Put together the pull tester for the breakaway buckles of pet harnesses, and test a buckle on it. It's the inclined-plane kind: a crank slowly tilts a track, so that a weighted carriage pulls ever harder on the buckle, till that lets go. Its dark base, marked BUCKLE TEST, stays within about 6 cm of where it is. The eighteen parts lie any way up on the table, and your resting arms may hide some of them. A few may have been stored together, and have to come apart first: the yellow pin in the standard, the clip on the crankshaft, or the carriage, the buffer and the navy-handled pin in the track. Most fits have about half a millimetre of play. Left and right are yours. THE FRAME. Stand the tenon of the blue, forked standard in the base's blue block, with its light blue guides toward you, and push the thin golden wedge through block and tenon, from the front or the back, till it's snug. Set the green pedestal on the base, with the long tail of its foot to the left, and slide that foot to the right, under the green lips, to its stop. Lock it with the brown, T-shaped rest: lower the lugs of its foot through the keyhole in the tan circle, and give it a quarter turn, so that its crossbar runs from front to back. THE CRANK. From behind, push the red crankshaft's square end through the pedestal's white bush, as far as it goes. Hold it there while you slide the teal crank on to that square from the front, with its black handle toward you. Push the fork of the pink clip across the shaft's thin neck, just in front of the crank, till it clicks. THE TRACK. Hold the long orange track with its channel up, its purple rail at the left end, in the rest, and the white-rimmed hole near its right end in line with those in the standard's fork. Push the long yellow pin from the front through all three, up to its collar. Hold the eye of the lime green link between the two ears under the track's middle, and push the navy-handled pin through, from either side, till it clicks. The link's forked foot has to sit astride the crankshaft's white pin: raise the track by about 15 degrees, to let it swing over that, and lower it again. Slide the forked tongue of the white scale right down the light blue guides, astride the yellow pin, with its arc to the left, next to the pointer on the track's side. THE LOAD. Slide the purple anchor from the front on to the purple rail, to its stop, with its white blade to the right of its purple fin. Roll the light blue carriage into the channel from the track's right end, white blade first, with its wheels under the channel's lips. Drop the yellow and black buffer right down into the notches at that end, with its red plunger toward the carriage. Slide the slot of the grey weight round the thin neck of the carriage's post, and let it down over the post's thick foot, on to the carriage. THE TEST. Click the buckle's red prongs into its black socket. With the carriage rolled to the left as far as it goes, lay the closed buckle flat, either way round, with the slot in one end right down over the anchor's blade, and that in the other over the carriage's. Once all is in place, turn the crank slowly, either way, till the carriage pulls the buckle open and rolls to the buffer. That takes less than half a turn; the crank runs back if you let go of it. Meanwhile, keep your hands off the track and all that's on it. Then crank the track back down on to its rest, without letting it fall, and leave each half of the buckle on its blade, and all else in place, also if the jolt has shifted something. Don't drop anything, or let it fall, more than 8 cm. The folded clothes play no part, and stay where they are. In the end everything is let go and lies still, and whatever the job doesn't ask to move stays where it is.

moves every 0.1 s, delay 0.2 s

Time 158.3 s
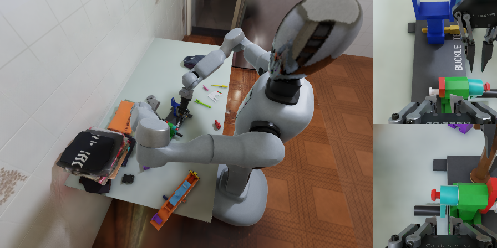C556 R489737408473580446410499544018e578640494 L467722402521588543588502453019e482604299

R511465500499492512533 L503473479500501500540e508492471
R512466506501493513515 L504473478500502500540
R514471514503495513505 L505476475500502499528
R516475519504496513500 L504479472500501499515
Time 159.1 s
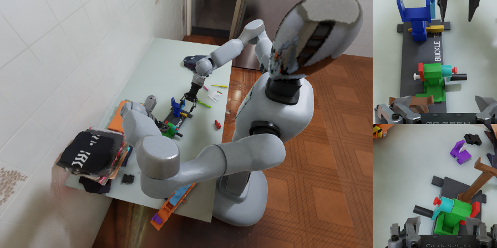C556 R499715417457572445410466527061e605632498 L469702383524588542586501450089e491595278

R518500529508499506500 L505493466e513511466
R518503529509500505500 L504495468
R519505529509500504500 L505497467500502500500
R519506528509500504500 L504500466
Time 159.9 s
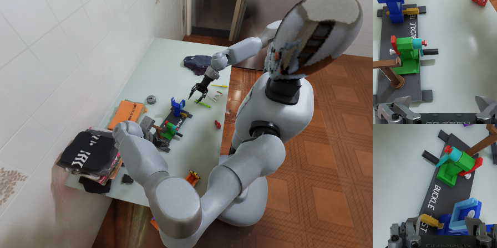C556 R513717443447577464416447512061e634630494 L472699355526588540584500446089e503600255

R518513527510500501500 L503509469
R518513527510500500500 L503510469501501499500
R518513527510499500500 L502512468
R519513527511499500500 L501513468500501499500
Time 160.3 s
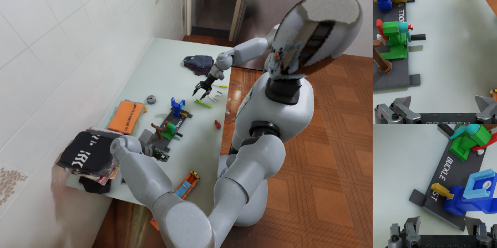C556 R520722455445580476417444503061e643630490 L473702341527588540583500444089e510608245

R519515527511499500500 L501514469
R519515525511499499500 L500515469
R519515526511499499500 L501517469500501500500
R518514526511499499500e506490496 L501517470
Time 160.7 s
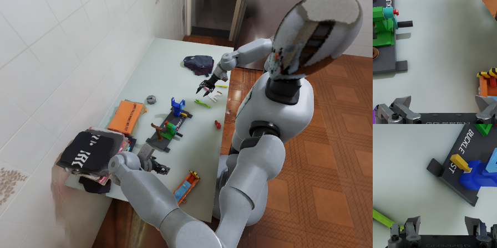C556 R526727467445583489418444491061e649628487 L475708328529587539582499443089e516614238

R519515526512498498500e504489497 L501518471
R520516527513498497500 L501518471501500499500
R519515528513498497500 L502519471501501499500
R519515528514497497500 L502521471
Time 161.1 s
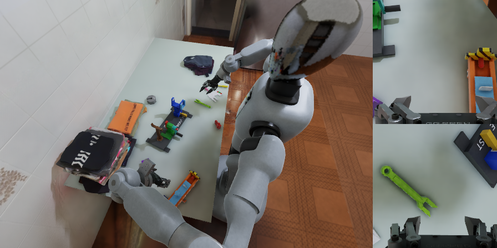C556 R533732478446584502417448479061e652625485 L476715316529587539581499441089e523621233

R520515529515497497500 L503523471499501500500
R521516527515497496500 L504523472
R519515526517496496500 L504523473
R518514525517496495500 L505524473500501499500
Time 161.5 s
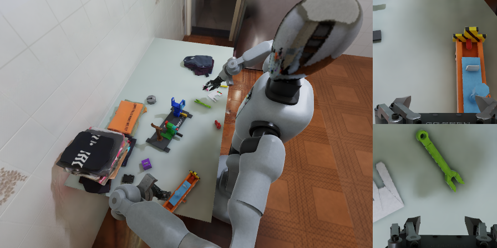C556 R540738490448584519417457464061e652624485 L477724305530587539580500439089e527627230

R515512519516495495500 L505524475
R512508516514495495500 L504522478
R509507509510497496500 L504517484500500499500
R505504507508498497500 L503514488
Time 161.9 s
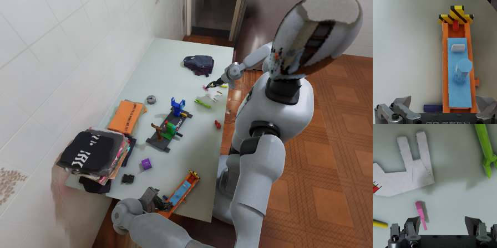C556 R546741501451579536418472450061e650624486 L479733296531587538579499438089e530630229

R504503505507497497500 L503513490500501500500
R503502504506497498500 L503512491
R503503503505498498500 L503510492
R503503502504499498500 L502508493
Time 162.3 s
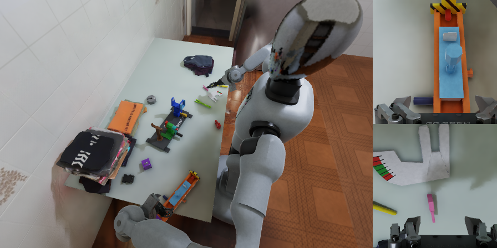C556 R548742504452576544420482443061e648625487 L480738291532587539578500437089e531630229

R502502502503499499500 L502507494500501499500
R502502501502499499500 L502506495
R502500503508497497500 L500503497
R501498506513495496500 L500501498
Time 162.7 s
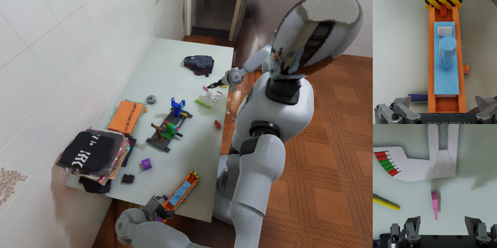C556 R548742505453574547420487441061e646626488 L481741290532586538577499436089e530630229

R501500501509496497500
R501502498503498498500
R501502498
R500501498
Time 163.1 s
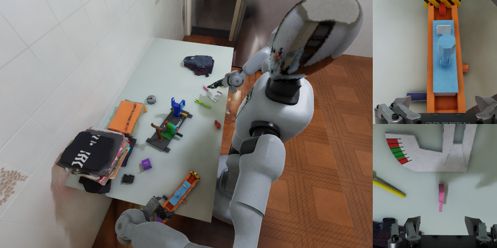C556 R549741508453569555423498436061e644627490 L481742289533586538577499436089e529629229

hold
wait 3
R498513501503500502471
R496525504506500504471
R498532506505500502479
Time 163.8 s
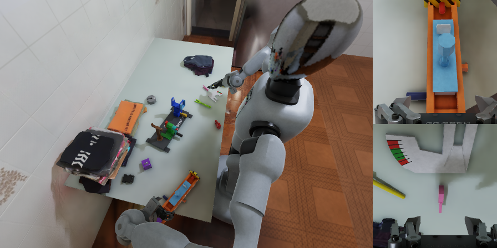C556 R548742507452568555423498436057e642628490 L481742289533586538577499436089e529629229

R497527509504500501494
R496518509503500501500
R496513509
R496510510
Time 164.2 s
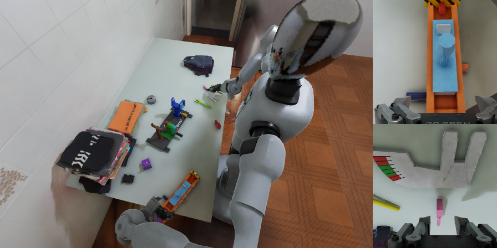C556 R546752509449562559424499436033e632635494 L481742289533586538577499436089e529629229

R495508509
R496506508
R495504507
R496504507
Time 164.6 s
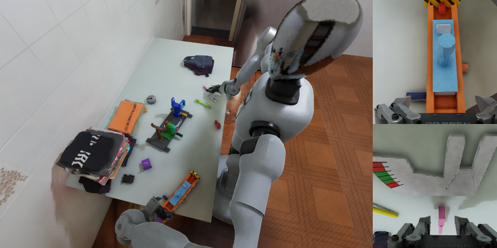C556 R545756512449562560424500435032e628638495 L481742289533586538577499436089e529629229

R496503506e502506499
R497503506e503506498
R498503506
R499502505500501500467
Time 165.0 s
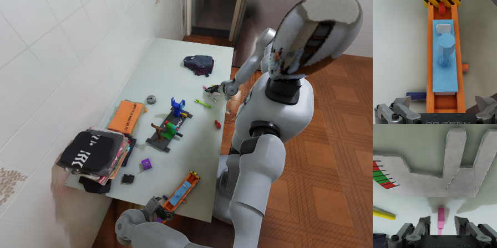C556 R543757513449562560424500435032e627639495 L481742289533586538577499436089e529629229

R499500502500501501467
R499500501500500501478
R500500502500500500492
R500500502501500500492
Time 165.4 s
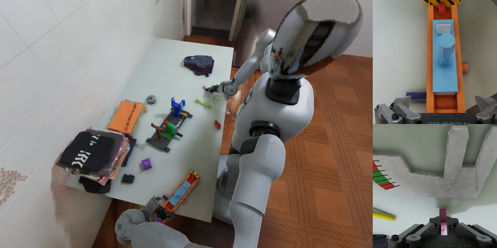C556 R542758514449562560423499436009e627640495 L481742289533586538577499436089e529629229

R500499502501500500492
hold
hold
hold
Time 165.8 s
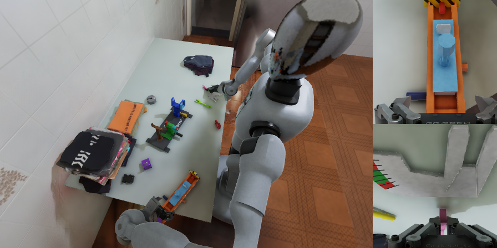C556 R542758515449562560423499436009e628640495 L481742289533586538577499436089e529629229

hold
R500486501
R500471500
R500466498494504501491
R501470494488507501491
R498468490485508502491
R496466485484508502491
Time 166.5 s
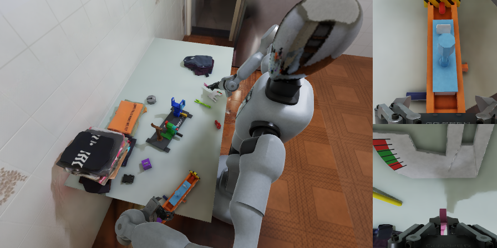C556 R544750514453566558421497439009e635634493 L481742289533586538577499436089e529629229

R493465481486507502491
R491466479487507502491
R490468477487506502492
R488468478489505502492
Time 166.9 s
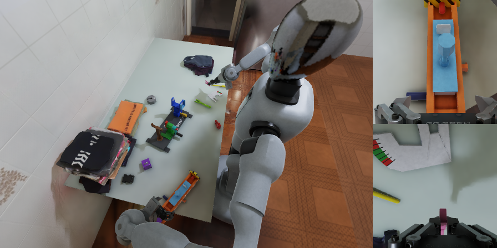C556 R545739508459578547414485451009e644626489 L481742289533586538577499436089e529629229

R488469477490505501492
R487471475490505501492
R485472475490505501492
R485473474490504501492
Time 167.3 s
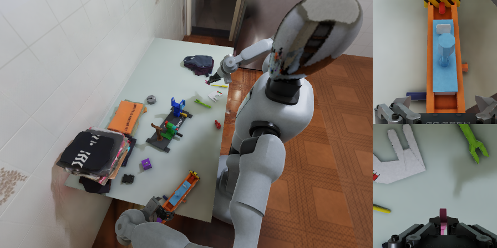C556 R542728498463586536410477462009e648625487 L481742289533586538577499436089e529629229

R483474474491503502492
R484475474492504501491
R484477473492504500491
R482477471491503501491
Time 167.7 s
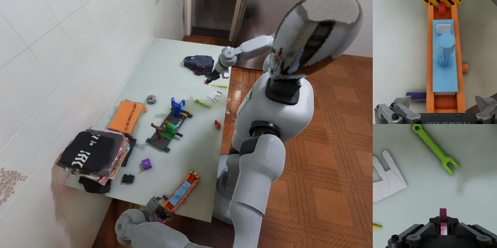C556 R538718488466590526408473473009e647627488 L481742289533586538577499436089e529629229

R483478472491503501492
R483479473492504501491
R482481472493504500492
R482482471492503500491
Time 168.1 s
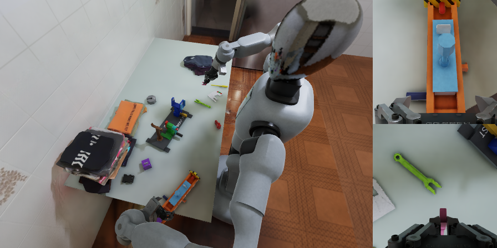C556 R533710476468593516406471483009e641629491 L481742289533586538577499436089e529629229

R481483471492503501492
R482484473492504500492
R482486471492504500492
R480486471493504500492e470512507
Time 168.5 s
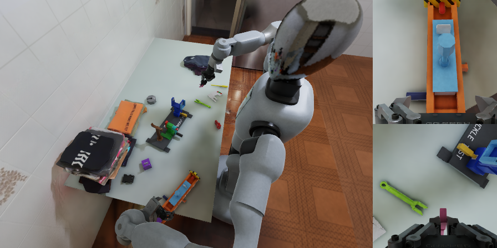C556 R527704464469595506405470492009e631632495 L481742289533586538577499436089e529629229

R481488470492503499492e468513506
R482491467491503499492
R482493469492504499492
R481493469492504500492
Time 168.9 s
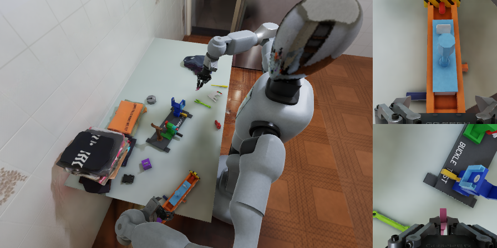C556 R520699452471596497404471501009e619635497 L481742289533586538577499436089e529629229

R481494469492504500492
R481495469492504499492
R481497469491503499492e471496501
R480499469491504499492e476469501
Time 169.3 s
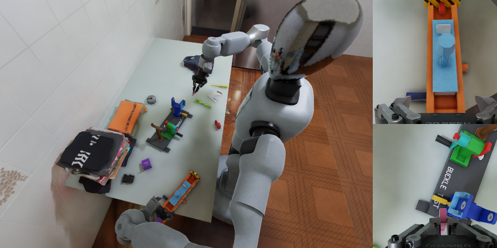C556 R513697439472595488404473511009e607636498 L481742289533586538577499436089e529629229

R481502472493505499492
R480503476494505498492e473441495
R481505478494505498492
R481507476493505498492
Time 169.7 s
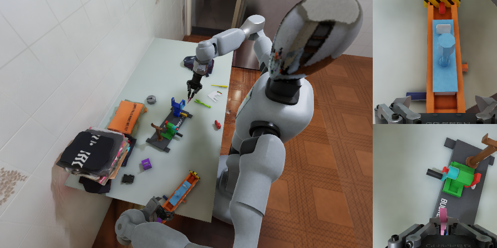C556 R505697425472593475405477520009e596625498 L481742289533586538577499436089e529629229

R482511473492505498492e473494495
R482513474492505498492
R483516474491505498492
R483518474490505498492
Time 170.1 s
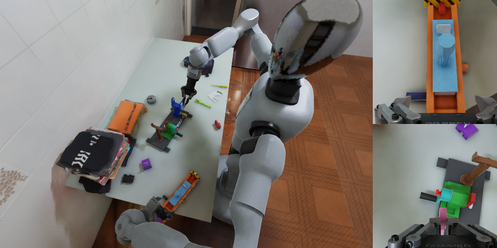C556 R497700414472590467406482529009e586618496 L481742289533586538577499436089e529629229

R484521475490505497492e479508495
R485523477489506497492e480505494
R492516490494504498492
R495517494495504498492
